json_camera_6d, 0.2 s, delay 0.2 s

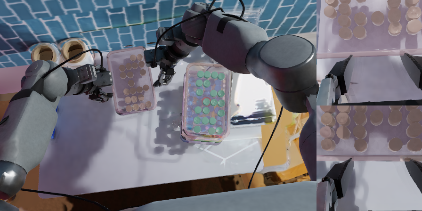R -18 -92 1230, -40 36 85, -20 -93 30, 71. L -148 -65 1224, 38 -2 92, 22 97 -7, 61. Camera 1221, 0 -23 -97
{"right": {"position": [-0.018, -0.092, 1.230], "rotation": [-0.897, 0.047, -0.440, -0.197, -0.933, 0.302], "gripper": 0.071}, "left": {"position": [-0.148, -0.065, 1.224], "rotation": [0.897, -0.228, -0.378, 0.216, 0.974, -0.074], "gripper": 0.061}}

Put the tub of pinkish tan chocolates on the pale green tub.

{"right": {"position": [-0.028, -0.095, 1.213], "rotation": [-0.884, 0.055, -0.464, -0.216, -0.929, 0.300], "gripper": 0.070}, "left": {"position": [-0.142, -0.070, 1.209], "rotation": [0.891, -0.227, -0.394, 0.217, 0.974, -0.070], "gripper": 0.060}}
